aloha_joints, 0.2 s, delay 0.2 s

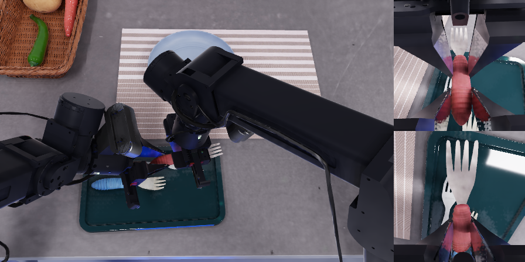R joints 44 116 96 -63 -7 121, 282 9 76, -2 18 -98, -97 -24 -2, 18. L joints -27 89 42 -1 35 35, 274 42 78, 20 -77 -61, -97 -24 -2, 22. Camera 0 3 699, 47 -4 -88, -3 -100 3
[-0.474, 1.554, 0.728, -0.011, 0.610, 0.611, 0.25, 0.775, 2.021, 1.675, -1.092, -0.129, 2.115, 0.20]

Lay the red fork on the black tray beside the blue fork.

[-0.475, 1.555, 0.728, -0.019, 0.607, 0.613, 0.01, 0.777, 2.023, 1.678, -1.096, -0.131, 2.119, 0.47]
